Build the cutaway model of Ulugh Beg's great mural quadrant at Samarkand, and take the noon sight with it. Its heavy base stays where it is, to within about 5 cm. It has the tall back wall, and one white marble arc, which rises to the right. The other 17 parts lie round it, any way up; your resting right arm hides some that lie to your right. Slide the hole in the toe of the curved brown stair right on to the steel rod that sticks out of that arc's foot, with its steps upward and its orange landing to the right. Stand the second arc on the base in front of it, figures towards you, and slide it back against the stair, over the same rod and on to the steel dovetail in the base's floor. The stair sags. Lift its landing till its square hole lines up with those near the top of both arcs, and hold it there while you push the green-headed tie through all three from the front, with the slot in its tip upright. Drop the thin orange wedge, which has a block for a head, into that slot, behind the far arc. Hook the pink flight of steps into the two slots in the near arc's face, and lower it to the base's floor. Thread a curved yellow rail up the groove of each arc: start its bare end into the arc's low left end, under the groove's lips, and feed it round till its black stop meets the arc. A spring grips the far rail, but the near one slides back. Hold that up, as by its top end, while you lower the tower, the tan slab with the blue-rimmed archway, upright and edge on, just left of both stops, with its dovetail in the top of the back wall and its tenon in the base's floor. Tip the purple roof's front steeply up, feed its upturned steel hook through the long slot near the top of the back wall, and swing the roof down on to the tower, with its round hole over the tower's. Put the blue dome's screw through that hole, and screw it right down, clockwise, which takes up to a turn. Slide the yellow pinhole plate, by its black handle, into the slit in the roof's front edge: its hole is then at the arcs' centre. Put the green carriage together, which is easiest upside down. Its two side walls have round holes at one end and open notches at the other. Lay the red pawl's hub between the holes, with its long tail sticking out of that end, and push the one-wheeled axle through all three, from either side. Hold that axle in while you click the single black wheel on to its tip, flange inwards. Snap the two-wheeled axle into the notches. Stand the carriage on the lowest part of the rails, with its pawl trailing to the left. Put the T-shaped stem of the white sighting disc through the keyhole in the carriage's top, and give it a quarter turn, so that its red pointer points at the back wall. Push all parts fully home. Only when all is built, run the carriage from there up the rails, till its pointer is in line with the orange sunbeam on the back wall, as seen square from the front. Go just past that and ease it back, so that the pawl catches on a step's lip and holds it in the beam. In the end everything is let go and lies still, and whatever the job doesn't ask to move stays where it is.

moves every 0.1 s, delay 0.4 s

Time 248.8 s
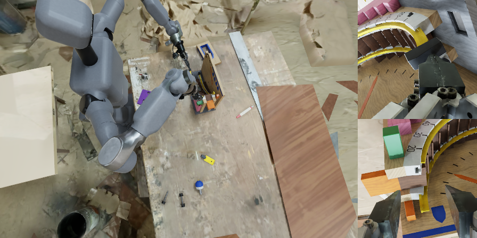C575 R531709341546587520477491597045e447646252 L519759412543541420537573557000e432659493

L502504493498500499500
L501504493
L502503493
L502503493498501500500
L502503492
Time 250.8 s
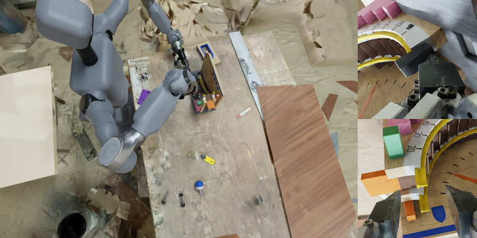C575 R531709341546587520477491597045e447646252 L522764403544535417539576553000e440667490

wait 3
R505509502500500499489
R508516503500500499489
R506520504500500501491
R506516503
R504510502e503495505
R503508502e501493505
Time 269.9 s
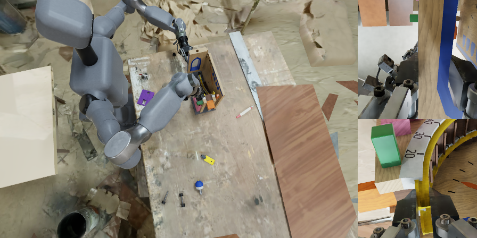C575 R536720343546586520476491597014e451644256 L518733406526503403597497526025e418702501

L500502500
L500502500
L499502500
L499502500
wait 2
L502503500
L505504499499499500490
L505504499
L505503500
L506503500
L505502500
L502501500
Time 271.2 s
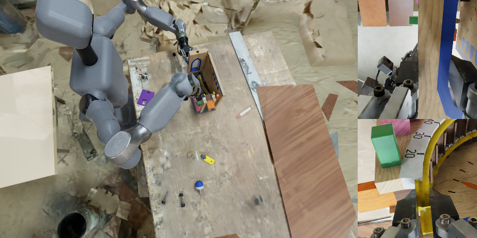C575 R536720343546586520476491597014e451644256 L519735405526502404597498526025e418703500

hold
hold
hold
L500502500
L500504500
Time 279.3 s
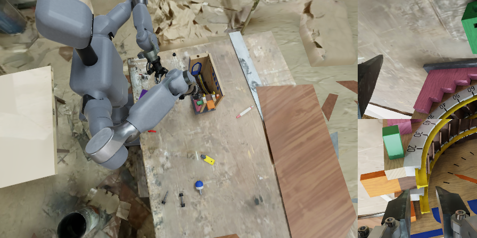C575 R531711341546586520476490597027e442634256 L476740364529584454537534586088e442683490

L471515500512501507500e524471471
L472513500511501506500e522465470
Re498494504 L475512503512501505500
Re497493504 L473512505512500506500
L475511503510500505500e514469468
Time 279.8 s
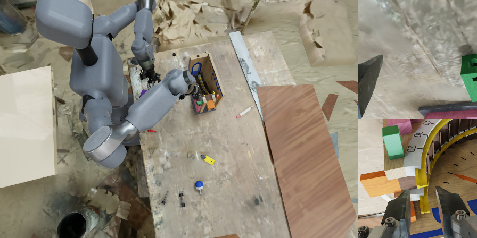C575 R531710341547586520477491597027e442632257 L460749363515594471535523591088e455677477

L486506502506500503500e505466478
L492504505506500501500
L490504504506499502500
L488504503506500502500e503477478
Re498494504 L491503502505500501500e500473480
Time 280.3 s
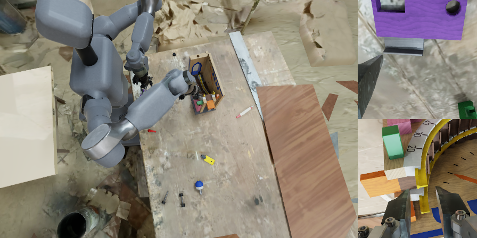C575 R531710341547586520477491597027e441630258 L447754365506599488534510594088e464664462

Re497493505 L496502502504500500500
L495502501503500501500
L495502501503499501500e499486488
L495502502503499501500e499483487
L497502502503500500500
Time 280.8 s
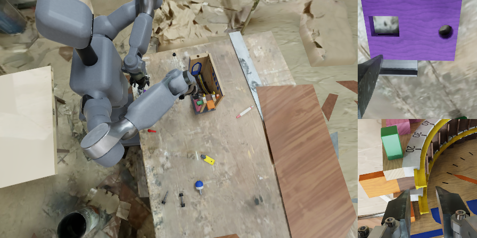C575 R531710341547586520476490597027e441629259 L442756367503600497534502594088e465655454

L498501501
L499500500
Re498495504 Le498494497
Re498495504 Le498494497
hold
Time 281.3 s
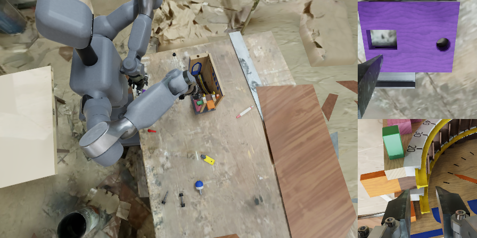C575 R531710341547586520477491597027e440628259 L439757367501600501533499594088e466650449

hold
hold
hold
hold
L501514499
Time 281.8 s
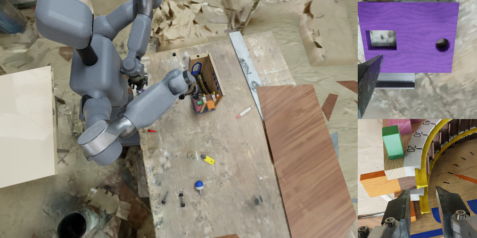C575 R531710341547586520477491597027e440627260 L439757367501600501533498594088e466650447

L502525498501499501500
L500523499
L502518499
L502516499
L501515500
L501511499e505516500
L501509499e505517502
L500508498
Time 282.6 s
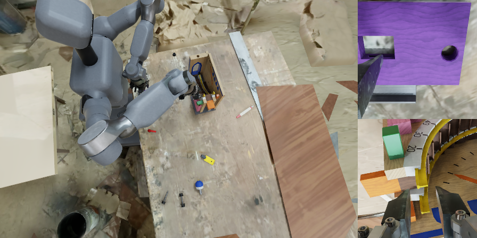C575 R531710341547586520477491597027e440627260 L439767367500600502533498594088e469654444

L501508499
L501508500
L500508500
L501507499e503514502
L501505499e503513503
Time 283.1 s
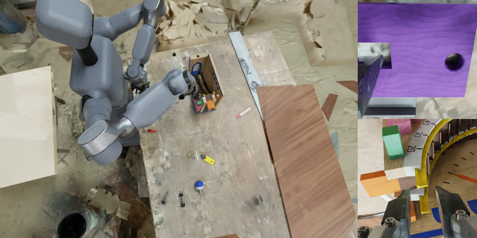C575 R531710341547586520477491597027e440627260 L439771367500600502533498594088e471660444

L500502498
L502499498
L502499498
L502499499
L502500499
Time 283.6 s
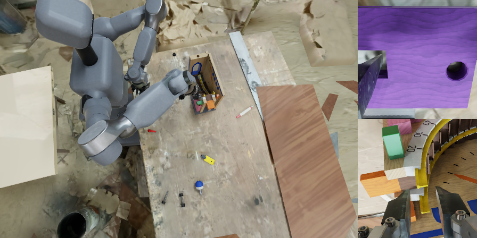C575 R531710341547586520477491597027e440627260 L439774367500600503533497594088e472663444

L502500499
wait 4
L500499499500500499460
L500499499500500499460
L499500500500500500460
L500500500499500500460
L500500500499500500460
L499500500500501500460
hold
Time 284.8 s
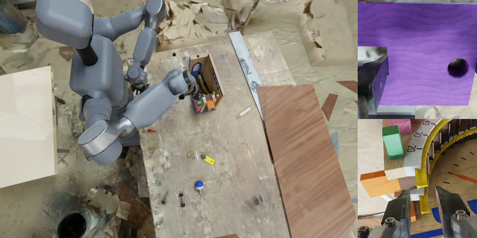C575 R531710341547586520477491597027e440627260 L440774367501600503532497595074e472663443

hold
hold
hold
R495508489504501498529
R489516478508503496529
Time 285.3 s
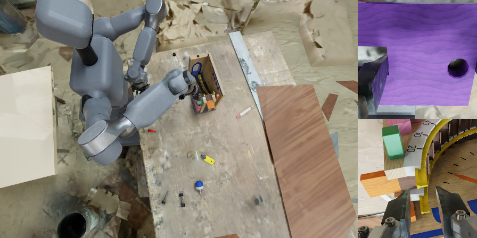C575 R531710341547586520477491597027e438629258 L440774367501600502532498595074e472663444

R483522473510504497522
R479526486512502499507
R477530496515500500500
R476531500514500501500
R475533501515501501500e477542473
R474532504516500501500e473547475
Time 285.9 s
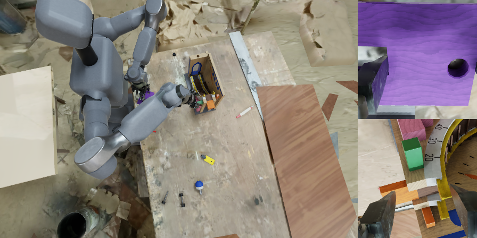C575 R527717333553580528479480596055e431640246 L440774366501600502533498594074e472663444

R477527503513500502500
R477524501514501501500
R474525500517501499500
R477521500514501501500
R476519500514501501500
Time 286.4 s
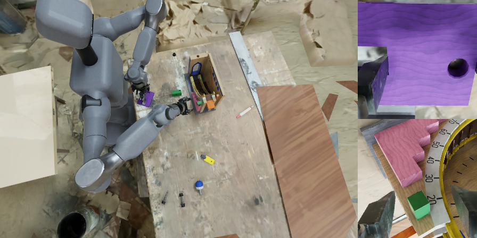C575 R517732333553571547479457588056e419663232 L440774367501600502533498594074e472663444

R474518498515501498500
R475518498514502500500
R474515500513502499500
R470514500514502497500
R467517500514502499500
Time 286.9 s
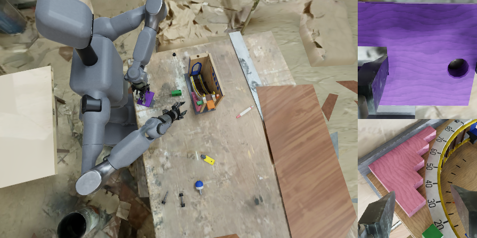C575 R507742332555556562478439576056e399692229 L440774367501600502533498594074e472663444

R480511499508502501500e470500508
R484508502506501501500e483489501
R482508505505500499500
R481510505506500500500
R485507505505500501500
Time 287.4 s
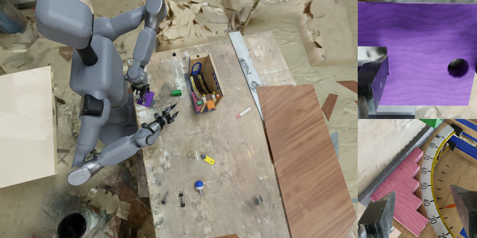C575 R495748332559541570478425562056e373714236 L440774367501600502533498594074e472663444

R488505503504501500500e489496503
R490504502503501500500e490495502
R490505503503500501500
R492504503
R492504502502500500500
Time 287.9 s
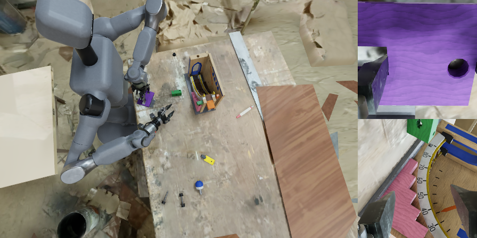C575 R488751335560533573476421556056e366712238 L440774367501600502533498594074e472663444

R492503502503500500500
R495503501
R498503500
hold
hold
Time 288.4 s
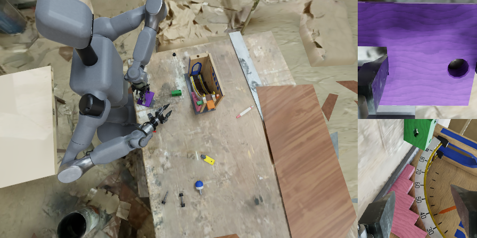C575 R484752336559530574475419553056e362711240 L440774367501600502533498594074e472663444

hold
L500489500
L500478500
L513464495495494500490
L522457491491489501490
L532454487488486500490
L535455485487485499490e476485537
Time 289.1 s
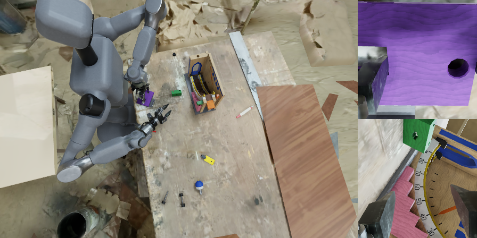C575 R484753336560530574476418552056e361711240 L439770367500600503533497594074e470661447

L539459485486485497490e476488534
L542462486486485496490
L539471490487487496490
L538478493489488496490
L532484495491490496490
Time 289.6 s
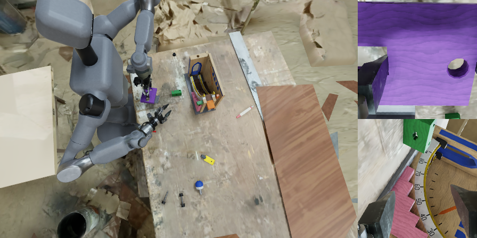C575 R484753336560530574476418552056e361711240 L452750361501599483511517598074e461656463

L534488496492490496490
L537491498492490495490
L539492499492489495490
L537499501493490496490
L538505501493491496490
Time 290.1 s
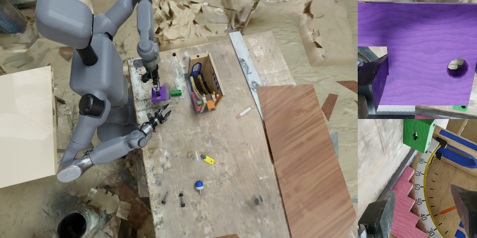C575 R484753336560530574476418552056e361711240 L469739358512594467493534594074e454657474

L539509502494492496490
L526506502496494497490
L521513499497497497490
L523522495497499497490
L523528495497499498490
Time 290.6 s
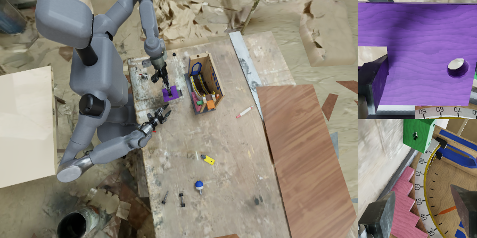C575 R484753336560530574476418552056e361711240 L488739357525587458483547587074e452662478

L517519497498499499490
L506517495499501500490
L501516491499503500490
L498517491499504501490
L500513493500503501490
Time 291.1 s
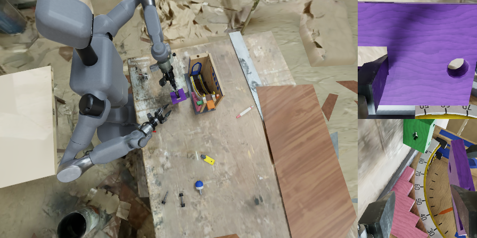C575 R484753336560530574476418552056e361711240 L498748355530584454483552584074e454668477

L501510495500502500490
L501508495500502500490
L500507496500502500490
L501506496
L501507497499502500490
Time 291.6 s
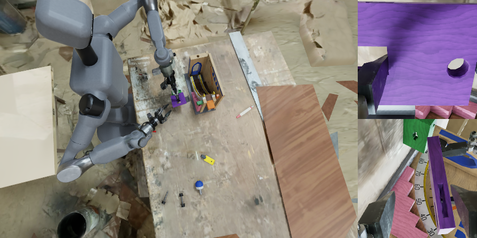C575 R484753336560530574476418552056e361711240 L498754351527583452487553584074e457671475

L500507497
L501505499
L502502499
L503500499
L502500500
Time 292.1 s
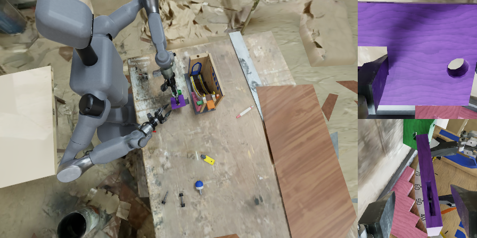C575 R484753336560530574476418552056e361711240 L497757349525583450490553584074e458673474

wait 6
R507503510500500500485
R513506518500500499485
R511505517499499499488
R510505514
R510504513
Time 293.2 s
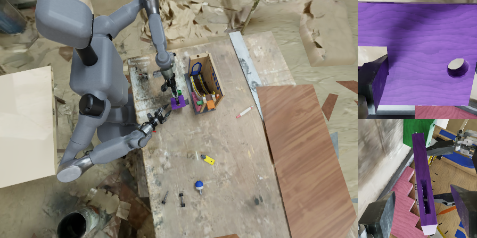C575 R485754337560530574477418552052e363712240 L497758349525583450490553584074e458674474

R509504512
R506502508
R506502505
R506502505
R506503505
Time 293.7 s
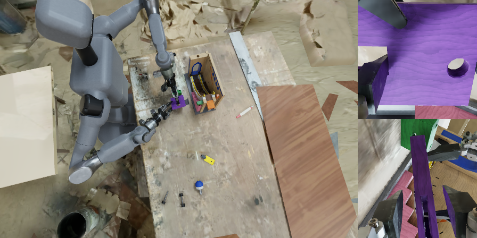C575 R489756345560530574475419553041e372716238 L497758349525583450490553584074e458674474

R506502505
R506503505
R505502504
R503501502
R502500500
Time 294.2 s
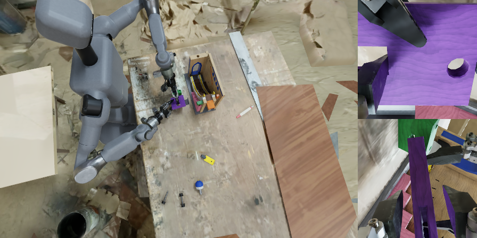C575 R491757347560530574475419553041e376719238 L497758349525583450490553584074e458674474

R502501499
R501501499
R501501499
hold
hold
